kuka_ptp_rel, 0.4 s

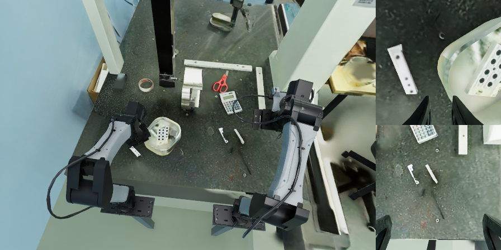R joints -13 77 97 -83 -7 -12, 278 -274 305, 46 2 -89, 1 -100 -2, 98. L joints -2 77 51 -50 0 -38, 263 217 92, 24 -2 -97, 56 -81 15, 24. Camera -147 -13 932, 52 3 -85, 10 -99 2

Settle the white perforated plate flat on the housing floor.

L: PTP_REL {A1 -7.59, A2 7.32, A3 6.65, A4 -1.28, A5 0.38, A6 6.73}
L: GRIP(23.7)
